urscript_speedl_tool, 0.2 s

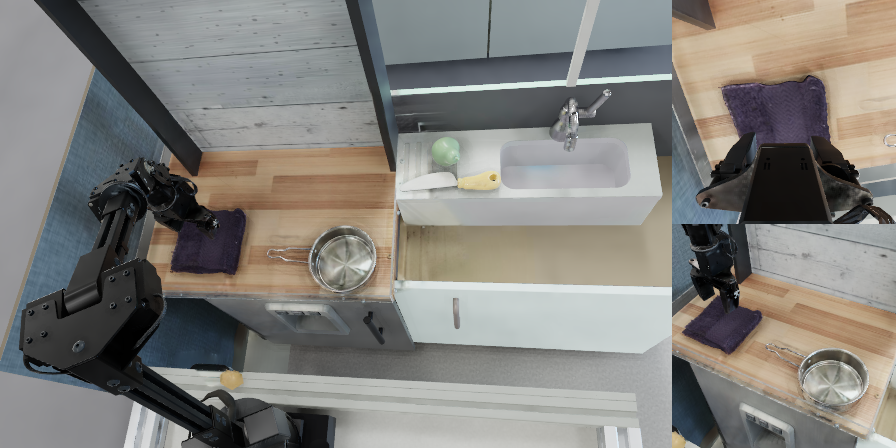R -355 659 315, -1 100 0, 96 1 -27, 52. Camera 703, -20 89 41, 98 22 0

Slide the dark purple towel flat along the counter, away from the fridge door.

speedl(in_tool([-0.006, -0.008, 0.033, -0.01, -0.01, 0.00]), a=5)
rq_move(15)
